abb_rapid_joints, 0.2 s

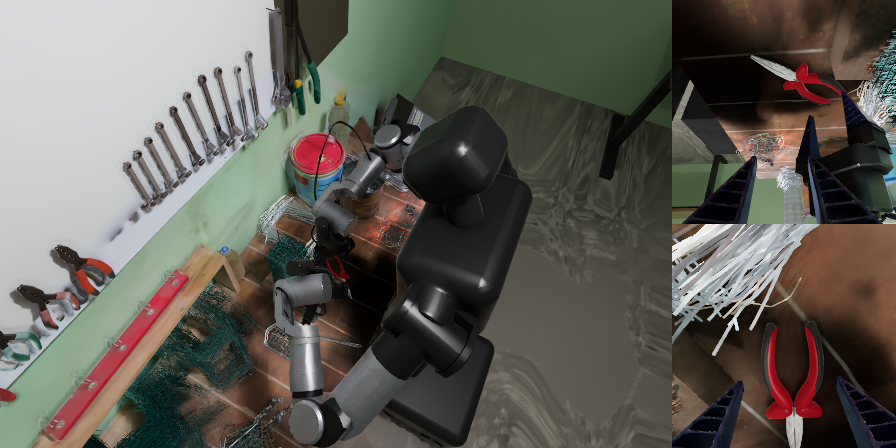R joints -74 -29 80 -90 -66 75 28, 319 -23 53, 7 -4 -100, -60 -80 -1, 74. L joints -24 56 -25 -130 78 78 -54, 252 84 177, -2 -50 -87, 100 -4 0, 42. Camera 41 475 1211, 25 -46 -85, -88 -48 0
T_ROB_R: MoveAbsJ [-73.9,-28.7,80.4,-90.3,-66.0,75.4,28.0], vmax, fine, tool0;
T_ROB_R: g_MoveTo 73.7;
T_ROB_L: MoveAbsJ [-23.9,56.0,-24.7,-130.2,78.0,77.8,-54.0], vmax, fine, tool0;
T_ROB_L: g_MoveTo 42.1;

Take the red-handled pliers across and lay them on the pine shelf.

T_ROB_R: MoveAbsJ [-72.2,-27.2,81.7,-87.2,-64.6,73.6,27.8], vmax, fine, tool0;
T_ROB_R: g_MoveTo 74.0;
T_ROB_L: g_MoveTo 41.8;
